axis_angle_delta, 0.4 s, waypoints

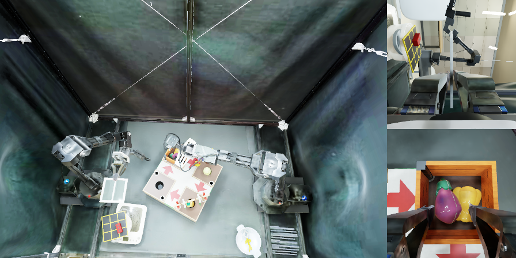R 161 37 130, 21 41 -89, 89 -45 0, 46. L 7 318 211, -100 0 1, 1 -1 100, 4. Camera -220 -21 1244, 43 -1 -90, 3 -100 3

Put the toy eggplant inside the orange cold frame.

right position: 0.2 0.1 4.3; rotation: 0.90 0.04 -0.44 0.2; gripper: 4.4
left position: 5.8 -5.8 0.8; rotation: -0.04 -0.01 1.00 17.9; gripper: 0.0
